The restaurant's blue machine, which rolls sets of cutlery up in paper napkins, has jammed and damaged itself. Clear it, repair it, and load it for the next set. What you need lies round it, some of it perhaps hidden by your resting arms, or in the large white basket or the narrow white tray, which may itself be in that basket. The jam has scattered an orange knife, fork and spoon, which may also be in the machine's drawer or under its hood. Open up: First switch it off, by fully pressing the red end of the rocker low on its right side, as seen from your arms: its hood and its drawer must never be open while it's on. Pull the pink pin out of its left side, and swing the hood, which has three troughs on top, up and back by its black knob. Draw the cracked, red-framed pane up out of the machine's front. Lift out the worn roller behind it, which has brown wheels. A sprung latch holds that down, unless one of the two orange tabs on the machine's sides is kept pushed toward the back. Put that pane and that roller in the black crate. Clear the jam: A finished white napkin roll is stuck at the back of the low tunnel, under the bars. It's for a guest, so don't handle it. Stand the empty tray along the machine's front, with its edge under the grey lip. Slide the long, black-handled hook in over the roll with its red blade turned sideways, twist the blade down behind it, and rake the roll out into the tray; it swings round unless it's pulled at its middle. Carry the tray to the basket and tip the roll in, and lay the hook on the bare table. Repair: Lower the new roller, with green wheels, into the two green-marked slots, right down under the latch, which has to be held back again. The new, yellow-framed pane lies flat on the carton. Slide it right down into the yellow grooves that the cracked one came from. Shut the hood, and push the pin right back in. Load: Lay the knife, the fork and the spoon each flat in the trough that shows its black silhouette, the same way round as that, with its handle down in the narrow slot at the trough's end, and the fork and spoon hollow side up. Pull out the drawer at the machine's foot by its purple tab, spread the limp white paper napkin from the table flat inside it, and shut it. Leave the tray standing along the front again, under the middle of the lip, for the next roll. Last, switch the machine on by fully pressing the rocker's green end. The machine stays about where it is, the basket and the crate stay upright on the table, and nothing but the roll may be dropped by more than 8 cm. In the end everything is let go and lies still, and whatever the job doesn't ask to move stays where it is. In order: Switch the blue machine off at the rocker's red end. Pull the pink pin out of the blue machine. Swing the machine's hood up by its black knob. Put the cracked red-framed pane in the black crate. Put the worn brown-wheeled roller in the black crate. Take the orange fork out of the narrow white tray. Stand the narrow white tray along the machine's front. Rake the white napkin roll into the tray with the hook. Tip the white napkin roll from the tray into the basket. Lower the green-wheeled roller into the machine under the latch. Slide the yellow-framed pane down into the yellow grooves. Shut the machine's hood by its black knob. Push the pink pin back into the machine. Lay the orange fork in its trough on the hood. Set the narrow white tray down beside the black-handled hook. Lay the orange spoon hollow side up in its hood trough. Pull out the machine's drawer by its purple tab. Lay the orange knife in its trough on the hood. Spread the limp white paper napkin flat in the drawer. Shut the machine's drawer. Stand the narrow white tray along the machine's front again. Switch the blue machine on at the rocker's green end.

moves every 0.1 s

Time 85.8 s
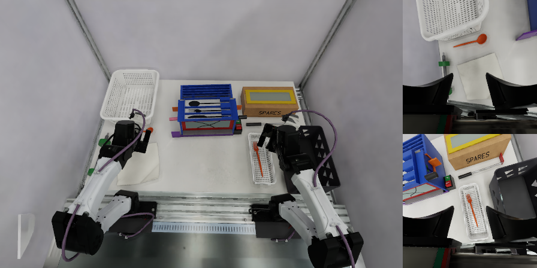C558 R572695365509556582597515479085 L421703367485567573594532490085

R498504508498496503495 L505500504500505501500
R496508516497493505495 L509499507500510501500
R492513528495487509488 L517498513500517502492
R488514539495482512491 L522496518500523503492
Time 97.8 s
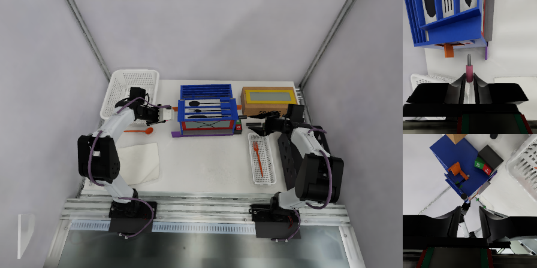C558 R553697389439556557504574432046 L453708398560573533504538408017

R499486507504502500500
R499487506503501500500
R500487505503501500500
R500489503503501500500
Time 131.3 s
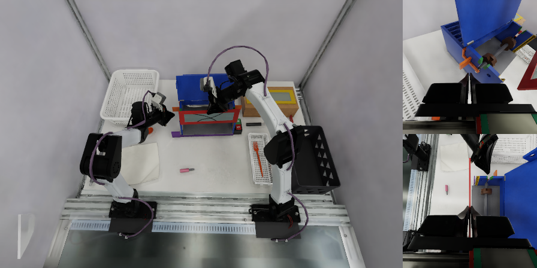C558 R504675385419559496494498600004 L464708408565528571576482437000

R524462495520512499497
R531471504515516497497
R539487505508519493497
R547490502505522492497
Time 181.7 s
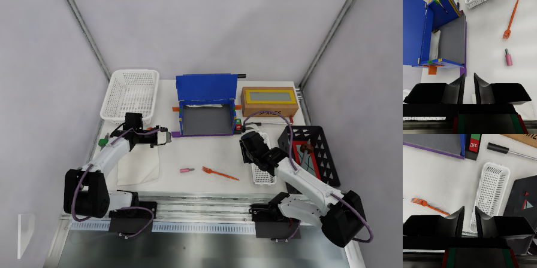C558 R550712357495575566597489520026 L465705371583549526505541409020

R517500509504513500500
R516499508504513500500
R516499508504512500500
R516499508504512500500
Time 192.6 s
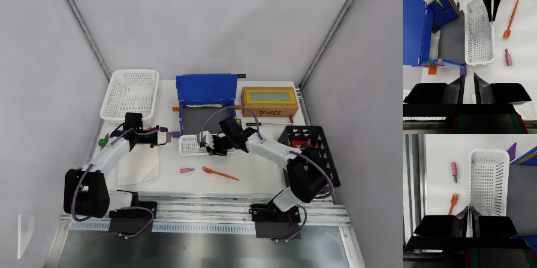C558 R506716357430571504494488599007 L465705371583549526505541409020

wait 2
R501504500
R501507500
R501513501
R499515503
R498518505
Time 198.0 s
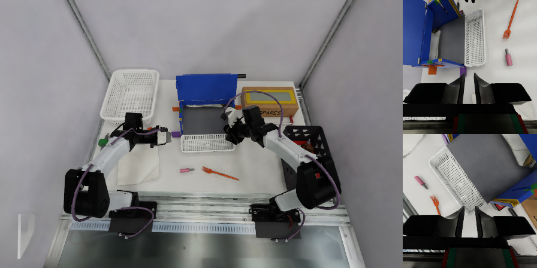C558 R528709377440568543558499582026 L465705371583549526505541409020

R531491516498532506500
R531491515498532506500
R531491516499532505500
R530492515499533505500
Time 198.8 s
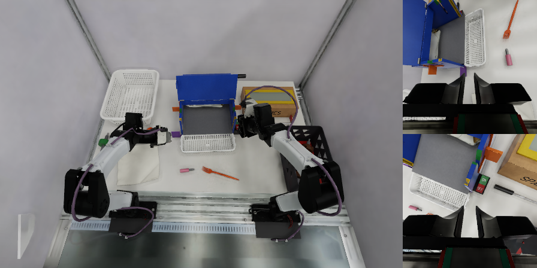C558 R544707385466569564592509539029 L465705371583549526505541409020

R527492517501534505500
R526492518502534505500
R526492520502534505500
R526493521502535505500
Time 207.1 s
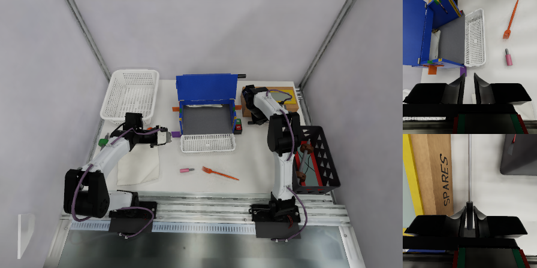C558 R576724408559580513504512401018 L465705371583549526505541409020

R497429490505499501490
R497449491503500501490
R497461494
R498470495503500501490
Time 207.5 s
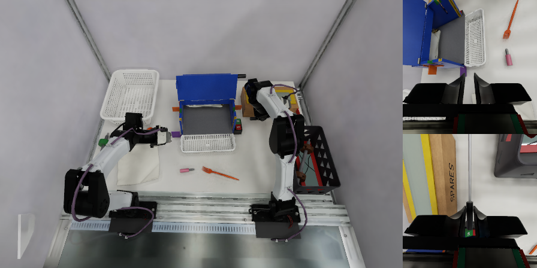C558 R576715406559580513504512401018 L465705371583549526505541409020

R498474496503500501490
R497474498505500501490
R497474499505500501490
R497476501506500502490
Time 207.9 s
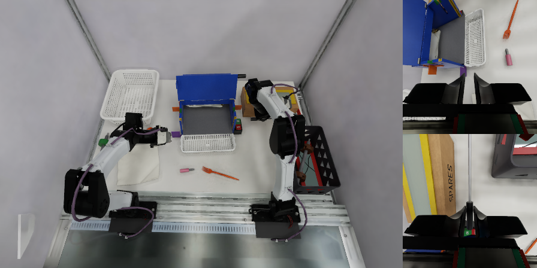C558 R577713405559580512504512401018 L465705371583549526505541409020

R497480502505500501490
R497489501503499501490
R498499500
R498505500
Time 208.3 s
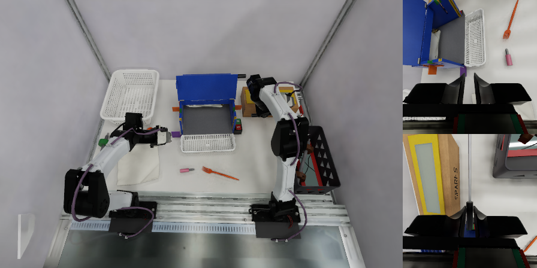C558 R577707406558580516504517402018 L465705371583549526505541409020

R498506500
R498506499
R499506499
R499506500
R500506500
R500506500
R500506500
R500506500
R500506499
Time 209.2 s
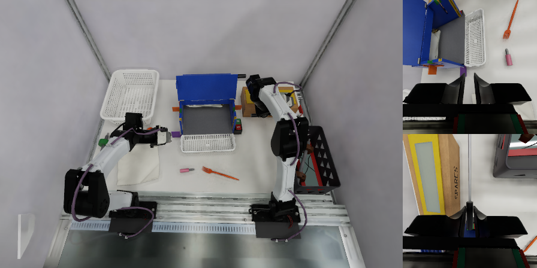C558 R576708406558580517504517402018 L465705371583549526505541409020

R500505499
R500504499
R500503500
R500503500
R500502500
R494493491499495500490
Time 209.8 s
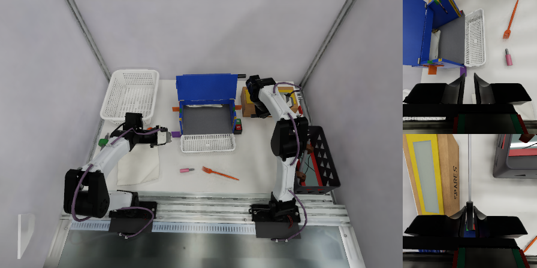C558 R576709406558580516505516401018 L465705371583549526505541409020

R487484482499491500490
R477468469500483500490
R469446461503477501490
R465433457506473502490
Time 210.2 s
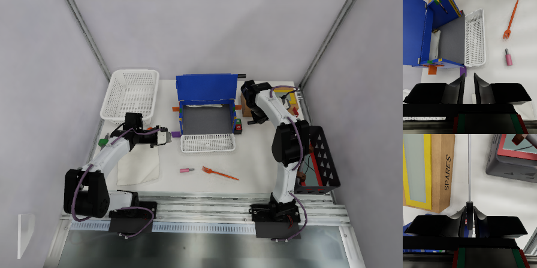C558 R569705396556580521521511403018 L465705371583549526505541409020

R464433455507472502490
R468451457504475501490
R472468459500478500490
R475478462498480500490
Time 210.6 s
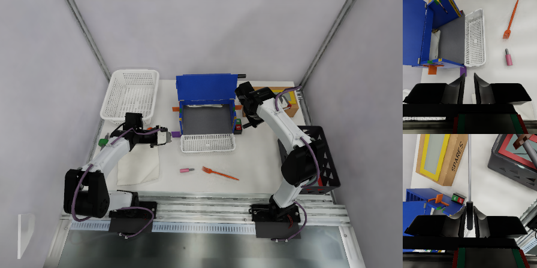C558 R558690384547579539545516412018 L465705371583549526505541409020

R476483462498482500490
R475482460500482501490
R474481459501482501490
R474483459501482502490
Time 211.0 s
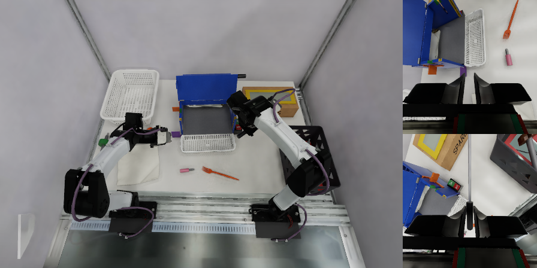C558 R549687373539579546562514423018 L465705371583549526505541409020

R474487460501483501490
R474492460501484501490
R482494471501489501490
R482495472501489502490
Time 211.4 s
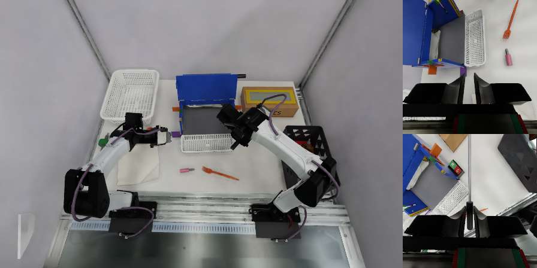C558 R541686362531580552575513435018 L465705371583549526505541409020

R481496473501489502490
R475497467502486503490
R480495475502490503490
R479498478502490504490
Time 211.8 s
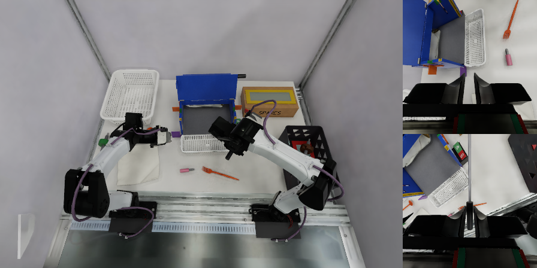C558 R532688353523580556585512449018 L465705371583549526505541409020

R477501480502489504490
R474504479502488504490
R466507480502484505490
R463508486502483506490
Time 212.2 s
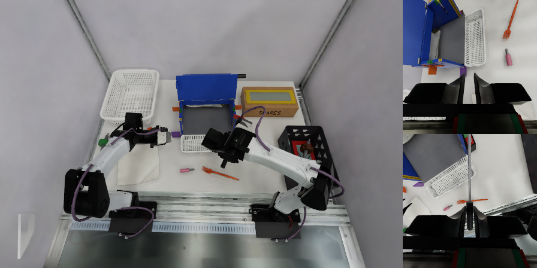C558 R525692346515580558592510462018 L465705371583549526505541409020

R466508491501485506490
R463512494500483506490
R459517498500482506490
R461520499500482504490
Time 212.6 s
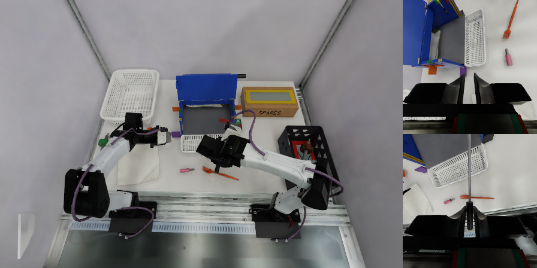C558 R516697344504581559597512477018 L465705371583549526505541409020

R458523504499481504490
R457522510500481505490
R457521513500481506490
R461519523500484506490
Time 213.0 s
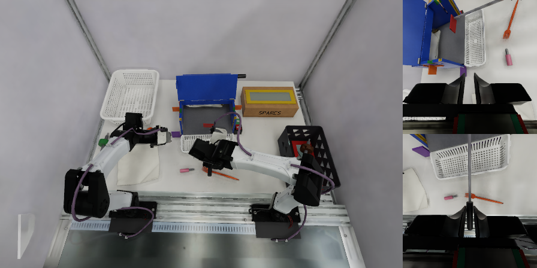C558 R508705344496582557599510492018 L465705371583549526505541409020

R465514533500486507490
R473507535501490507490
R479501537502493507490
R481494534502495507490
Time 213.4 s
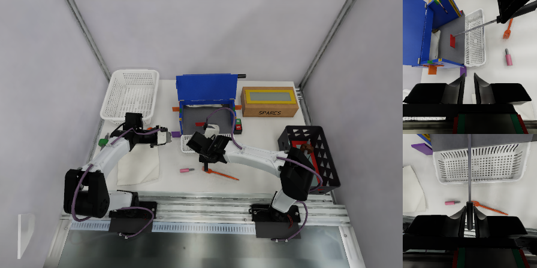C558 R503713353490584554599510503018 L465705371583549526505541409020

R483491534503496507490
R483487528503498508490
R483484526504498508490
R483482524504498508490
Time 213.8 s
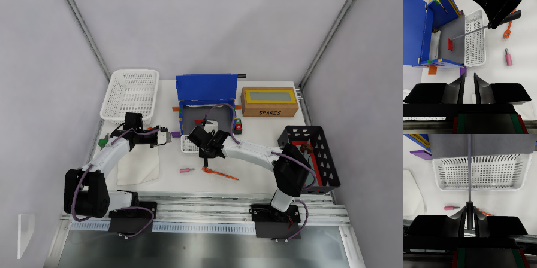C558 R502715359490584553599509505018 L465705371583549526505541409020

R483483525503499508490
R485484524503500508490
R486485522503500508490
R486484520504500508490
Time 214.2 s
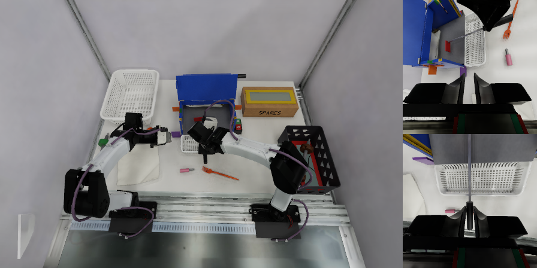C558 R502715362489585552599509505018 L465705371583549526505541409020

R486484520504500508490
R485483521504500508490
R486483519504500508490
R486482517504500508490
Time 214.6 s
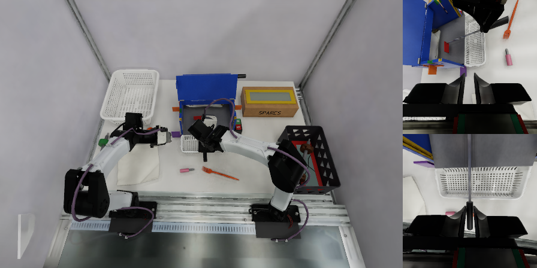C558 R501715365489584552599510505018 L465705371583549526505541409020

R487482514504500508490
R486482513504500508490
R486482513504501508490
R487482513504501507490
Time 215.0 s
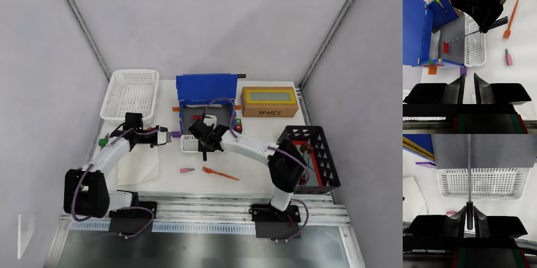C558 R500714366487584553599511506018 L465705371583549526505541409020

R488484512503501507490
R493490507502501505490
R497497502
hold
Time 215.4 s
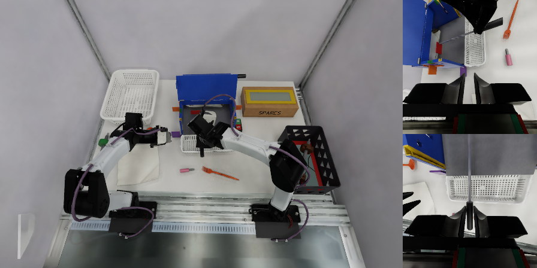C558 R498711368483582555599516506018 L465705371583549526505541409020

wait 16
R501502502
R501503505
R501503505
R500504508
R500505511
R500505513
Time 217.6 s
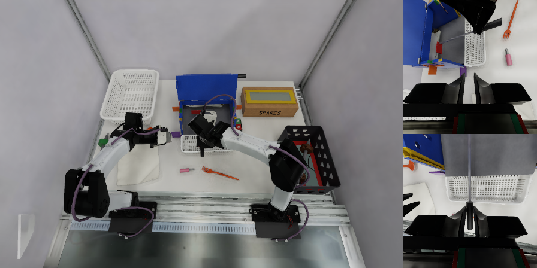C558 R498712369484582555599516504018 L465705371583549526505541409020

R498504513
R496501514
R495499515
R494497517502497500490
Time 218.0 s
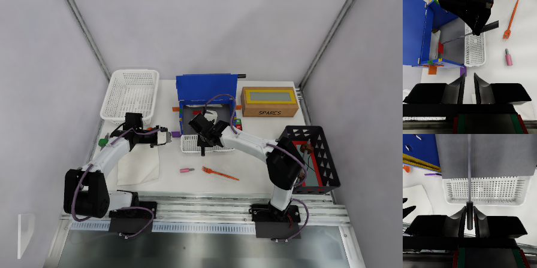C558 R499714371485583554599516503018 L465705371583549526505541409020

R494496517502497501490
R494495517502497501490
R494496517502497501490
R494496517502497500490
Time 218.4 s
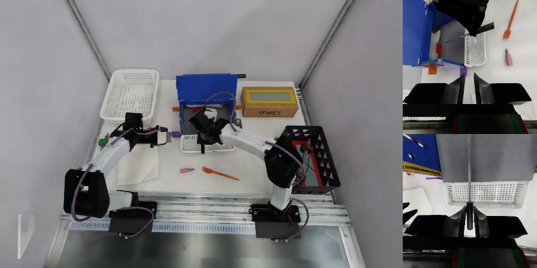C558 R499713374485583554599516503018 L465705371583549526505541409020

R494496516502497500490
R495496516502497500490
R496496516
R496496517
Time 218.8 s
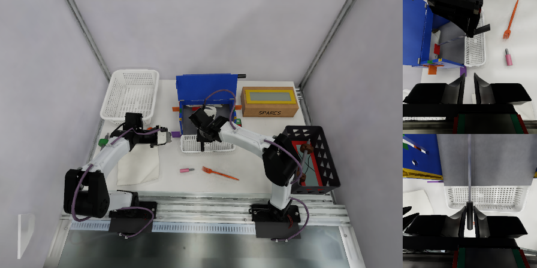C558 R498713376485583554599516503018 L465705371583549526505541409020

R496497516
R496497516
R496497515
R496497516
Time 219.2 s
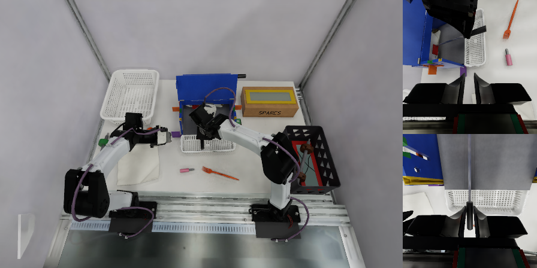C558 R498713380485582555599516503018 L465705371583549526505541409020

R496497516
R496497515
R496497516
R497497516
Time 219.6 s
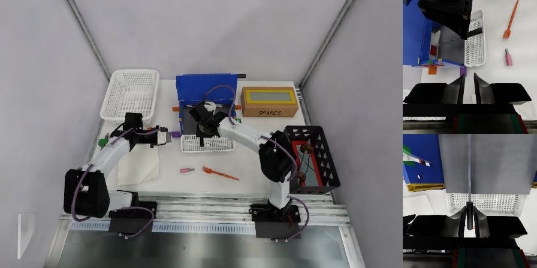C558 R497713383484582555599516504018 L465705371583549526505541409020

R498498515
R498499514
R498499514
R498498514
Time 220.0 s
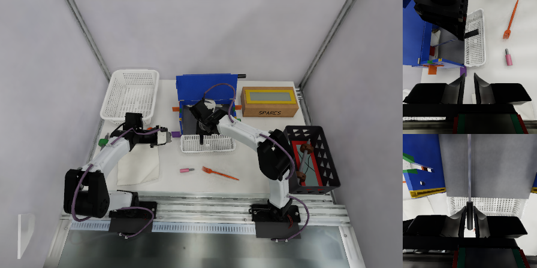C558 R497713386484582555599517504018 L465705371583549526505541409020

R498498514
R499498514
R499499514
R500500513
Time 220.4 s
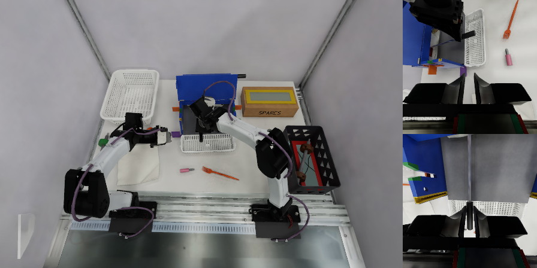C558 R497713388484581556598517504018 L465705371583549526505541409020

R500500512
R500500512
R500501513
R501501513
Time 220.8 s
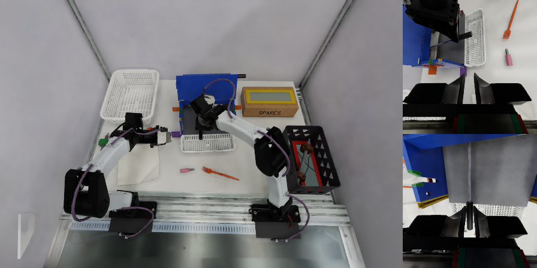C558 R496712392483581556598517504018 L465705371583549526505541409020

R501502512
R502502512
R501502512
R501502513
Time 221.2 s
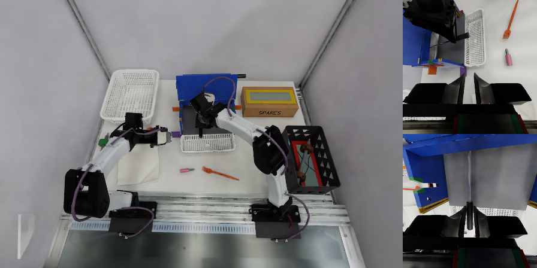C558 R496712395484581556598517504018 L465705371583549526505541409020

R501502512
R501501511
R501501511
R500500512
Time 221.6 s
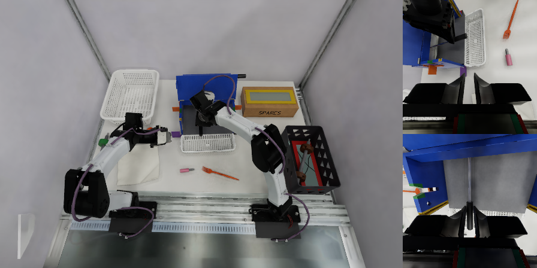C558 R496713397484582556598517504018 L465705371583549526505541409020

R500500513
R500500513
R501500513
R501500513
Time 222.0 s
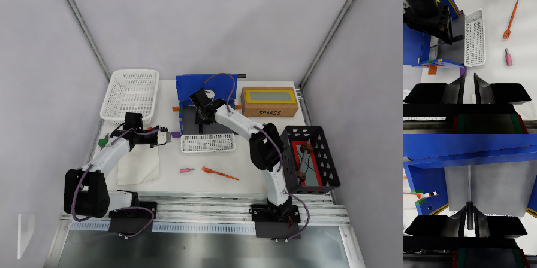C558 R496713399484582555598517504018 L465705371583549526505541409020

R501499512
R501500509
R501500506
R500500505
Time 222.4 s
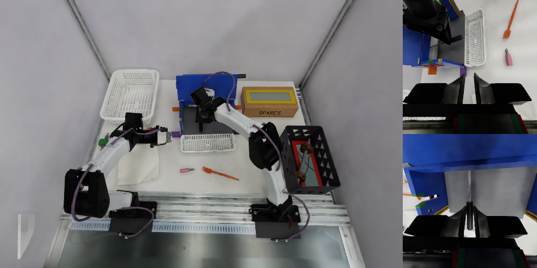C558 R496713401484582555599517504018 L465705371583549526505541409020

R500500505
R500499505
R500500504
R501500502
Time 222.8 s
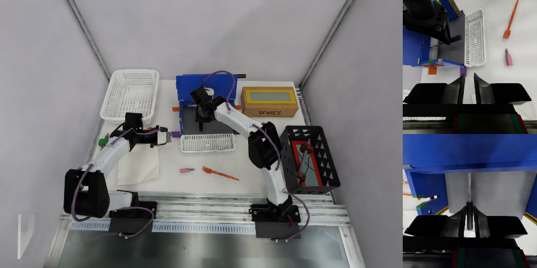C558 R496713402484582555599516505018 L465705371583549526505541409020

hold
hold
hold
hold
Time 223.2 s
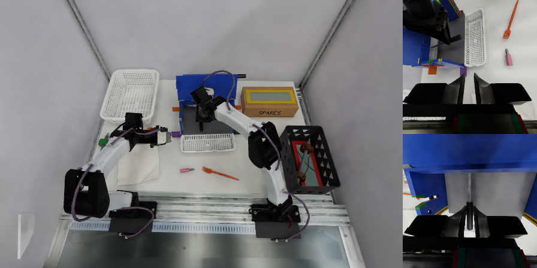C558 R496713402484582555599516506018 L465705371583549526505541409020

R503500501500501496490
R506500501501501491490
R511500501502502483490
R517502499503502476490
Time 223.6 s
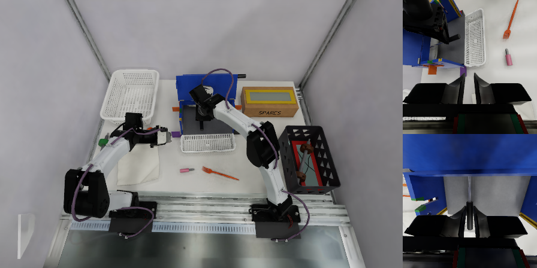C558 R497712404487582555599512506018 L465705371583549526505541409020

R521502498503503472490
R522503494503502469490
R526504493503502467490
R530503494504501466490
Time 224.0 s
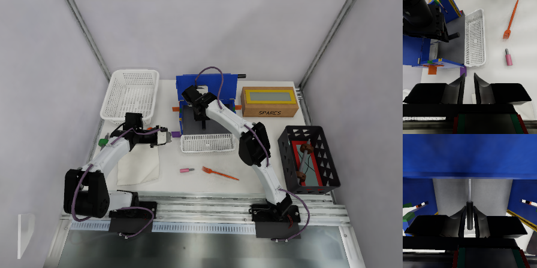C558 R500713405508581558599487505018 L465705371583549526505541409020

R535504494504501465490
R536504495504501465490
R535501496506501465490
R533498497506500466490
